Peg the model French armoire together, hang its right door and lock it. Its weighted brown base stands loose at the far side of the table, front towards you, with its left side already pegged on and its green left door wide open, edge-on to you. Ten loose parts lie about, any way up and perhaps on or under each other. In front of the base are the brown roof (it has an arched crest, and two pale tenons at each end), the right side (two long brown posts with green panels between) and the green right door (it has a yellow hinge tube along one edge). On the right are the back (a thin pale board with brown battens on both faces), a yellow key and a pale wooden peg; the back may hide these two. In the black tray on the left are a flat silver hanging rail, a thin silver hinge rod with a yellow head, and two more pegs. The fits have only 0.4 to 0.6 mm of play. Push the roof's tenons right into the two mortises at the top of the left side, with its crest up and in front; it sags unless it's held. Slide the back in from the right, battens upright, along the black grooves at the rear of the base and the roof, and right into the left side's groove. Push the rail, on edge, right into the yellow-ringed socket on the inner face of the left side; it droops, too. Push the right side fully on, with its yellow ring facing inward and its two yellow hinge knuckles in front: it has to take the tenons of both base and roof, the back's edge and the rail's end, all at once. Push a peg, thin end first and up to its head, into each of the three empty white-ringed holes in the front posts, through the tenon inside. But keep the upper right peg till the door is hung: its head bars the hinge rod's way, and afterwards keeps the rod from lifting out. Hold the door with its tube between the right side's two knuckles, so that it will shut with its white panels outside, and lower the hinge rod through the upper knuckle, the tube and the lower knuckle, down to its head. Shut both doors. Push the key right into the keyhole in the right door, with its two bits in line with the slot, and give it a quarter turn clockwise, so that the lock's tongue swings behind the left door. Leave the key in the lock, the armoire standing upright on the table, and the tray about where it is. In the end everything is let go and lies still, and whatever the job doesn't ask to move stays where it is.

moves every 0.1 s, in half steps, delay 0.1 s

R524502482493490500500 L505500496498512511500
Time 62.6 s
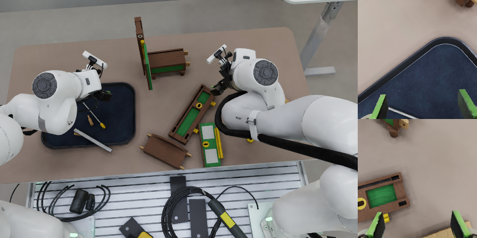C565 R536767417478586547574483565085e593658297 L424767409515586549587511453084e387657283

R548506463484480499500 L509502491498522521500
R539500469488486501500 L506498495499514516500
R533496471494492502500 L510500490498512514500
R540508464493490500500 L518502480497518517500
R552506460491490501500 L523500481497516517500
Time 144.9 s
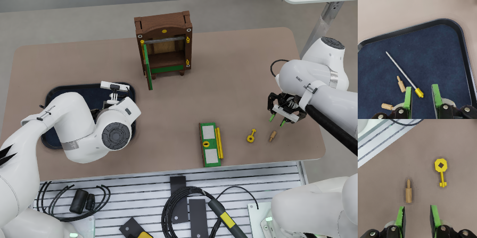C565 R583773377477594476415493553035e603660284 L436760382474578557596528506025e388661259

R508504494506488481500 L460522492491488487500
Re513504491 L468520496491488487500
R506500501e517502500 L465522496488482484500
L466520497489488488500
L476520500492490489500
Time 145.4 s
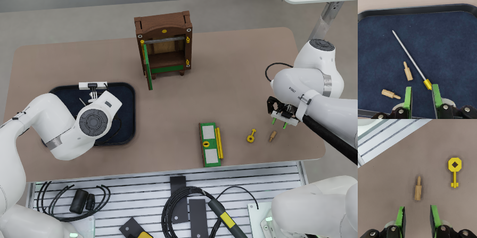C565 R585774376488597477412500547035e604661282 L425766380478586546597514519025e385661258

L480518500491484487500
L472520503489484488500
L485510503494494495500
L494508502494494495500
Re517502503 L491510501491490494500
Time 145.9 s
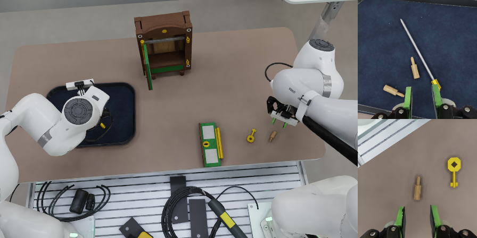C565 R584774376488597478412500547035e604661281 L420770380482591538595506530025e384661260

Re517502503 L485512503490490493500
L491508504493490493500
L494506502495494496500
L494508502490488493500
L494510505485478489500
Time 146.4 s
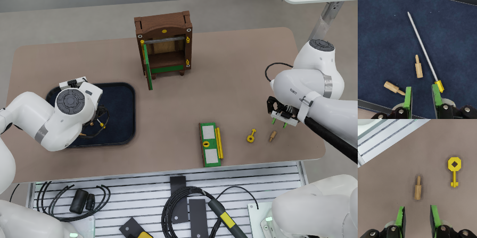C565 R585774376488597478412500547035e606661281 L418772381486594530592501540025e383660263

L495508506486484491500
L501502504494496499500
hold
hold
hold
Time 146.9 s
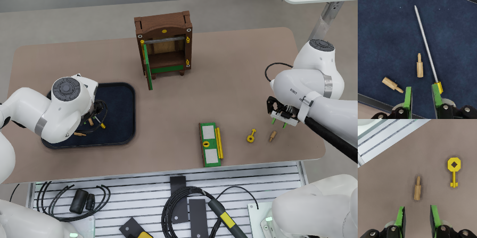C565 R584774376488597478412500547035e606661282 L417773382488597523588500548025e384659268

hold
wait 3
R504526499500506500500 L496528505500502500500
R506548498500512500500 L494550512500504500500
R508552497500512500500 L495554514
R499538496 L497538512
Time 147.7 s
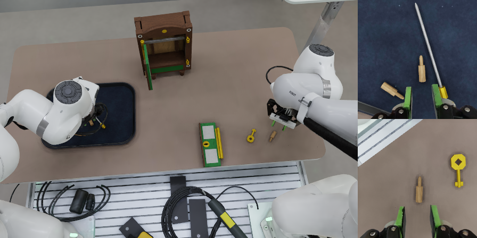C565 R586780375487597478414500552035e606660284 L416779383488597522589500547025e385658272

R495526494 L496524508
R493528493 L497526507
R495522496 L500524507
R496512498 L501512504
R498510497 L500510503
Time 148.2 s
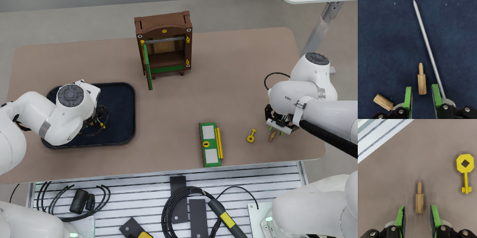C565 R585787374487597478415501553035e605660287 L415786384488597523589500546025e388657280

R495512496 L498512504
R495516496e510500510 L499516506
R496516498e511500512 L499516506
R500514497 L499514506
R500508497 L501508504
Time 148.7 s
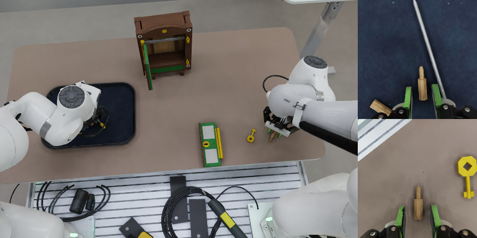C565 R584790373487597478415500553035e606660289 L414789385488597523589500546025e389657283

R499504498500500500465 L502504503500502497475
R500500500500500500465 L501498502502502499475
R500500500500500500468 L500500500500500500478
R500500500500500500477 L499500498500500500488
R500500500500500500486 L500500500500500500490
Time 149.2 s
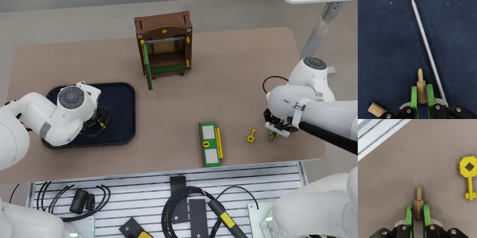C565 R584790373487597478415500553012e606660289 L415790385488597523589500546010e389657283

R500500500500500500490 L500500500500500500490
R500500500500500500490 L500500500500500500490
R500500500500500500490
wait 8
R500464500498504501490 L503458500500502500490
R498428501500510503490 L504414502500504500490
R496434501500518503490 L519406509499508498490
R493472497498524501490 L533436515497510500490
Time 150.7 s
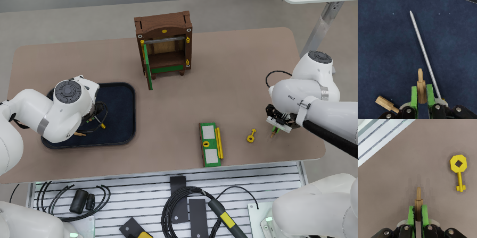C565 R584782374484596479418499558010e607660285 L415778386489596524590499544010e387657277

R493504500498524501490 L542464524497508500490
R489496508500524503490 L543460526498506501490
R486490508498526504490 L545452524500506500490
R483492507498524501490 L545458524497506500490
R481494511498524501490 L544460527497506500490
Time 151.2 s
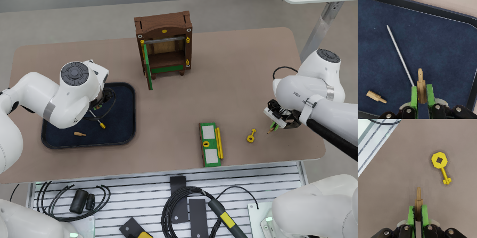C565 R581779375477596482434499575010e607661281 L426766392491596525593499537010e386657276

R479496512498526504490 L547458528497506500490
R479496512496524505490 L548456525500506500490
R476496515495524504490 L545458524498506501490
R473496517497524502490 L546458526
R473498517497524502490 L546458526497504500490
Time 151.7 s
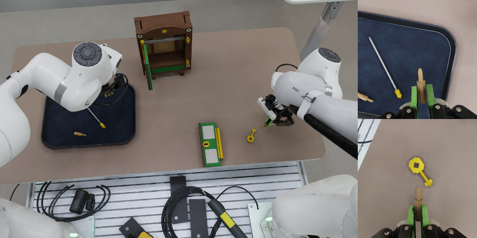C565 R576778379471594485453500588010e606661283 L438754399492597525595499532010e389657281

R471500518495524504490 L547458528499506498490
R468500521494524505490 L546458526
R466500522495524504490 L546458526498504501490
R466500522495524504490 L548458525498506501490
R464498521495524506490 L547456528500506500490
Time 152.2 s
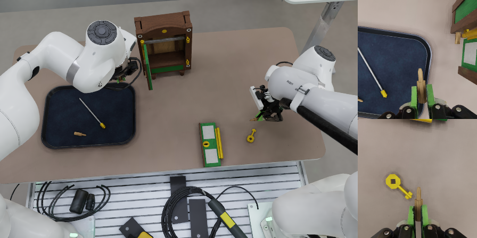C565 R568778384464593488475503597010e604660288 L450743406494597525596499527010e392657289

R463500524495522506490 L544458527500506500490
R463500524494522505490 L546458526498506501490
R460500524494524505490 L547458528498506501490
R461498525494524505490 L545458529498506501490
R458500528492526506490 L538462539498510501490
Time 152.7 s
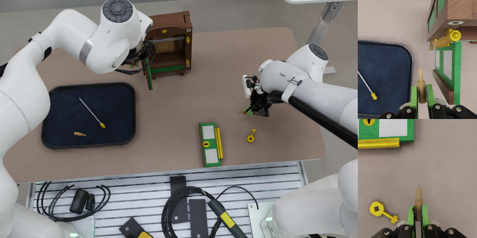C565 R558778390457590492496508600010e602659294 L462731413495597526598499522010e396659297

R452500529490528507490 L530468552500512500490
R461500525494520505490 L522478548500508500490
R458500528492522506490 L511492522
R447496533489532508490 L503498500
R436498541487534509490 L500498497
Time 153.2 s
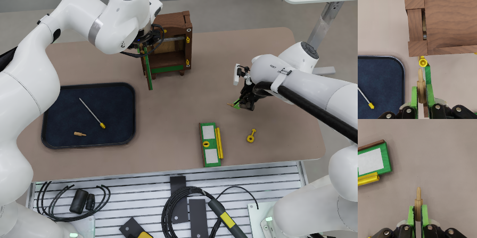C565 R548778397451587495520517597010e598658301 L467726422497597526599499515010e400661306

R438502540487532509490 L500500497
R442500539485532511490
R444498538485532511490
R442496536484532512490
R444498535484532512490
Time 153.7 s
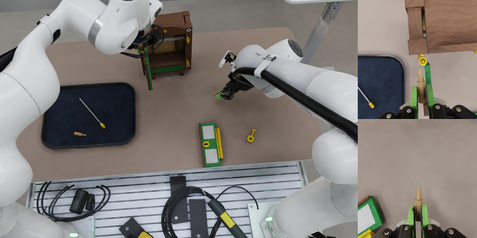C565 R532778407442581500546532583010e592659312 L467725422497597526599499515010e400661306

R448498535484530512490
R448498535484530512490
R452498532482530513490
R455498530482530513490
R460498526481530511490
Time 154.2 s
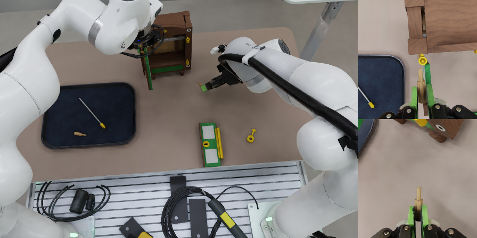C565 R519778415434575505562551560010e586661320 L467725421497597526599499515010e400661306

R463496527479530512490
R468496523481528514490
R472498523481526514490
R484498512489514508490
R487496512489514508490
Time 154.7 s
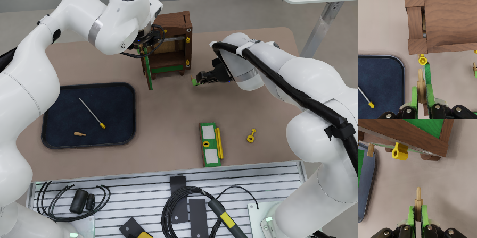C565 R510778421428568510567567532010e582663325 L467725421497597526599499515010e400661306

R487494512482522513490
R490498507487516509491
R494500509494508505491
R497496512495506504490
R497496517496506505490
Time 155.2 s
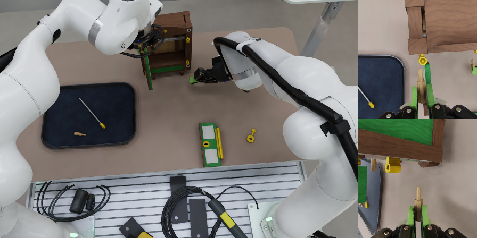C565 R508778424424564513566574517010e581664327 L467725421497597526599499515010e400661306

R497498517494506505490
R496496515494506505490
R497496512495504504490
R499498506
hold
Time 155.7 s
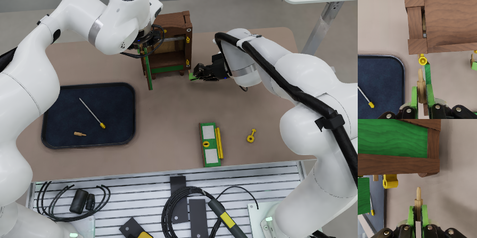C565 R507778427423562514564576510010e580665329 L467725421497597526599499515010e400661306

hold
R500496500
R500496500
hold
hold
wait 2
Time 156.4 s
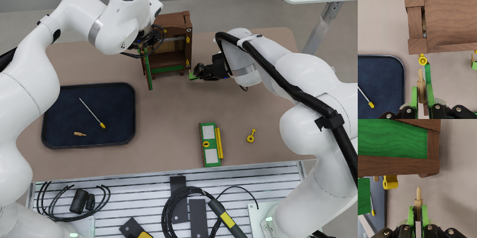C565 R508778427423562514563577510010e579665329 L467725421497597526599499515010e400661306

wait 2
R497500510 L498500514
R496500522 L496500525
R496502525 L497500527
R496504518 L500502517
R498502511 L501498509
R498500511 L500498510
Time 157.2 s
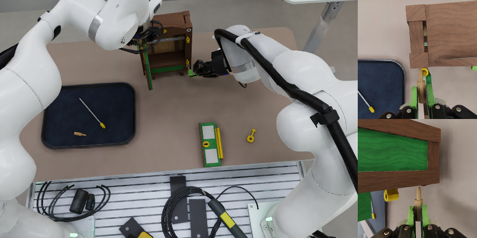C565 R507777431423562514563577510010e578666331 L467726426497596526599499516010e401662309

R498502511 L498500511
R497504512 L499502513
R496502515 L498500514
R498502518 L497500517
R498500514 L498500511
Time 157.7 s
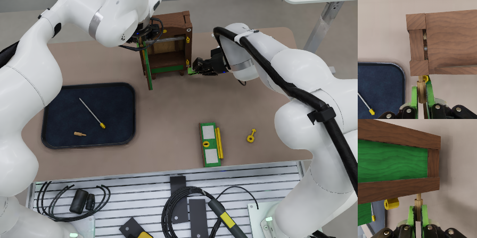C565 R506777433423562514564577510010e578667333 L466725428497596526599499515010e402663310

R497500512 L498500511
R498500514 L498500511
R498500514 L498500511
R499500508 L499500506
hold
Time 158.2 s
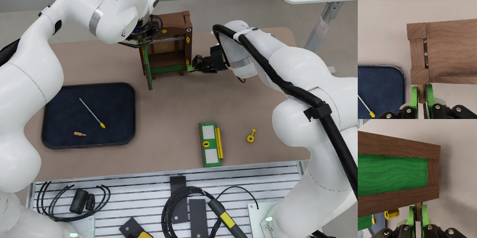C565 R506777436423562514563577510010e577668335 L466725430497597526599499515010e402663312

hold
hold
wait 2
R500500503500502500514 L501500502500500500514
R500500503500502500511 L500500500500500500511
R500500503502500499511 L500500500500500500511
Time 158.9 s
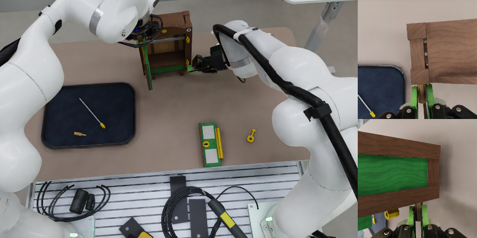C565 R506777436423562514563577510014e577668335 L466725431497597526599499515014e402663312

R499502496
R498500497
hold
hold
hold
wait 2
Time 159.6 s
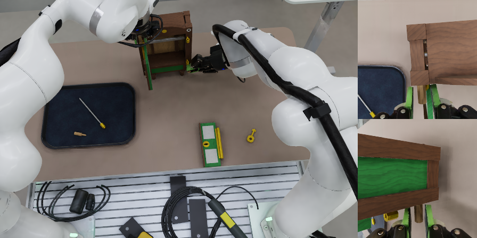C565 R506778436423562514564576510021e577668335 L466725431497597526599499515021e402663312

hold
R509494481 L503486483
R518490463 L504472468
R527488441498502494500 L501462453506492505500
R528492436498500487500 L494466450513484511500
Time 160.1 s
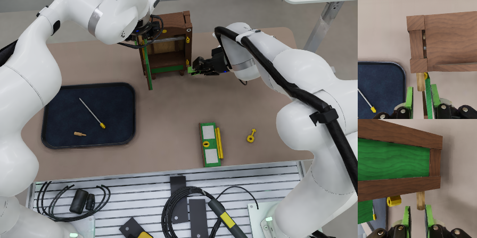C565 R508776431423563514564576510021e579665331 L466721426496596526599500517021e401662309

R516496457499500488500 L497484468511490509500
R514498461498500484500 L484506464511490509500
R518504453495500476500 L466524460514484509500
R516500447495500476500 L472522451516484508500
R513494446498500480540 L475524451515488507515
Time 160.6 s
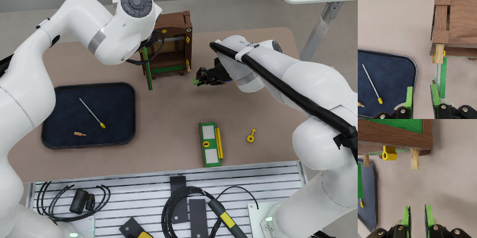C565 R512775418433574512575566509021e584661319 L462721415483592536595506530021e398659298

R519504444496500478540 L468534459513488508515
R518502436497498475540 L469546453513490508512
R509498461499500486540 L483524470508494504500
R515500462498502487540 L483522473507494503500
R518504453496500484536 L479536471510492503500
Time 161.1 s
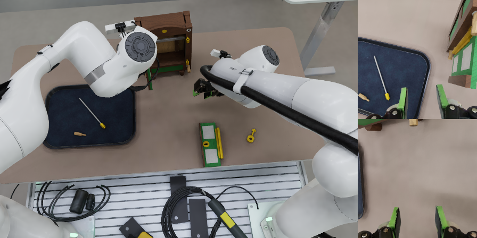C565 R515774405446584510584553509053e591658307 L455728404474587542592508539036e393657285

R516498430498498480528 L472552454512492506500
R511496457499500488520 L483528470508496501500
R515502462498502487511 L484526477507496503500
R516504454496500484500 L481538474507494503500
R517498431498500480500 L475558459511492505500
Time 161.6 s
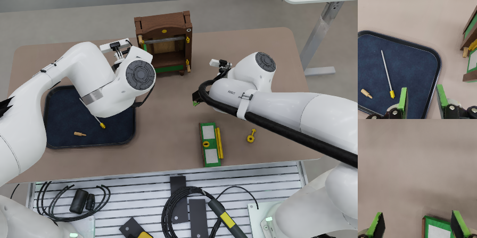C565 R519774392458590507591541509085e595658298 L450738396469583546589508545036e391657279

R514494458499500488500 L487530475508496501500
R515500462498500487500 L485528479507496503500
R515502452496500484500 L482540476507494503500
R517498434496500478500 L476560460511492505500
R511494457499500488500 L489532478508496501500
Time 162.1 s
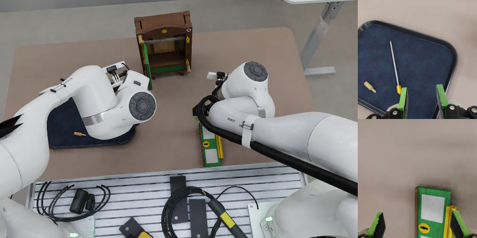C565 R522773378472596505596528509085e598659286 L445750387463578550585508551036e390658274

R512500469498500487500 L487528482507496503500
R512502462496500481500 L483540480510494503500
R512498445497500475500 L479564464511494505500
R508492467499500486500 L492536479507498503500
R511498485498500487500 L489530485507496503500
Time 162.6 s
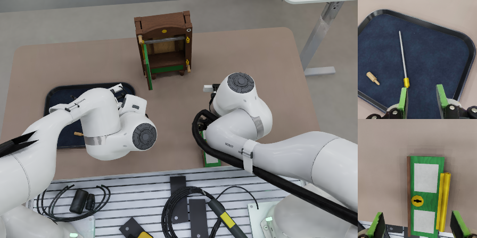C565 R524772366487599503599513510085e599662276 L440761379458573554583506556036e391658271

R510504490496500484500 L488538484511492502500
R501500484496498481500 L486554473511494505500
R499498488498498484500 L492540481510496503500
R502500496499500491500 L494526492510494503500
L494524492510494503500
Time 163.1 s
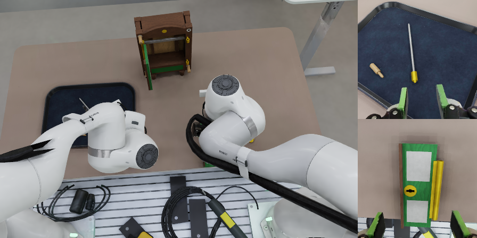C565 R526772362500600501599500511085e597662275 L437771374453567557579504561036e393658273

L498522494510494503500
L498516497507496503500
L499514496506498501500
L499512496506498501500
L498512497506498501500
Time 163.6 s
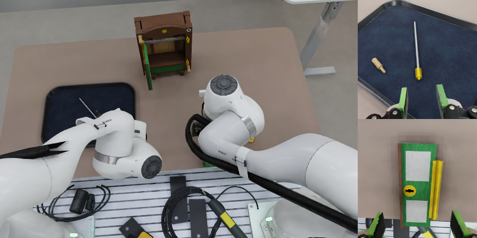C565 R526772362500600500599500511085e597662276 L435776372449562560576501564036e396658277

L500514497504496502500
L502512499504496502500
L503506500
hold
hold
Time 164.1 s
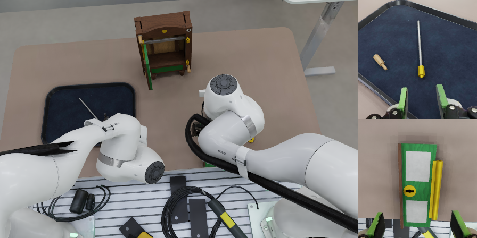C565 R526772362500600500599500510085e597662276 L435778371447559560575500566036e399658281

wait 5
R500528500500502500500 L486516518
R500550500500504500500 L472530530
R498556501 L471536531499502498500
R498540501 L482528523
R499528498 L487516517
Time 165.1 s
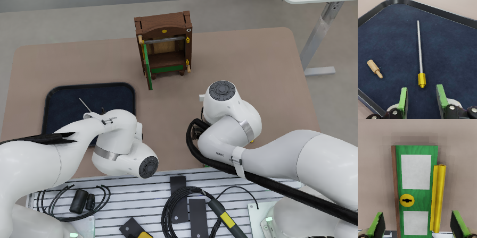C565 R526781362501600500600499509085e594660281 L430783377447560560575500566036e400658286

R499528498 L486518515
R498524501 L488518514
R498512501 L494508509
R500510500 L497506507
R499512498 L496508508
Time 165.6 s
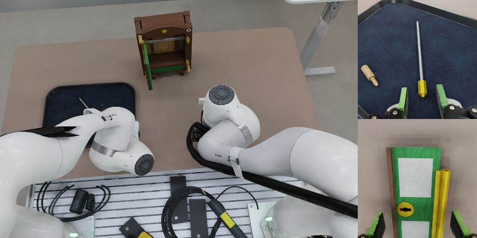C565 R526786362501600500600499509085e592660284 L428786380448559561576500565036e400658290

R500516500 L493512510
R498516501 L493512510
R498514501 L494510509
R499510498 L496506505
R500504500500502500460 L498504501500500500464
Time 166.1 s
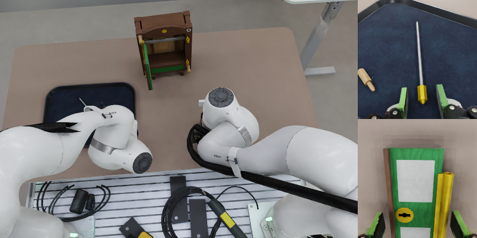C565 R526790362501600500600500509085e591659286 L426788382447559561576500565036e400658292

R500500500500502500460 L500500500500500500464
R500500500500500500460 L500500500500500500467
R500500500500500500460 L500500500500500500476
R500500500500500500460 L500500500500500500486
R500500500500500500460 L500500500500500500489
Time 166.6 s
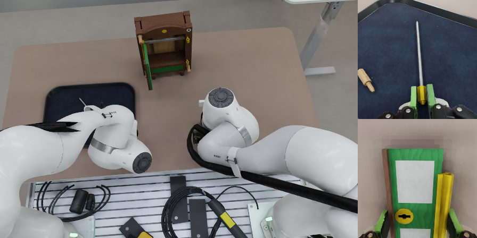C565 R526790362501600500600499509074e591659286 L426788382448559561576500565011e400658292

L500500500500500500489
L500500500500500500489
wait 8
R505462506502500496490 L500462500498502501490
R511424515505500489490 L501422502495506504490
R523424532511502477490 L508406501489514505490
R533460545515504472490 L511424502483520507490
